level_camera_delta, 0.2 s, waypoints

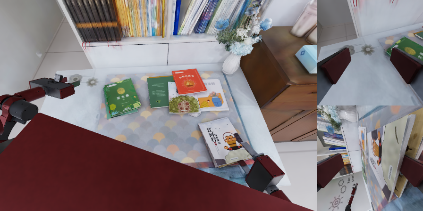R 355 645 172, -22 36 91, 8 93 -35, 92. L -443 582 514, 25 53 81, 96 0 -29, 69. Base. Head 19 57. Camera 725, 0 84 54, 100 0 0

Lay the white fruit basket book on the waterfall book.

R500500500500500500499 L500500500500500500501 B500500500 E500500
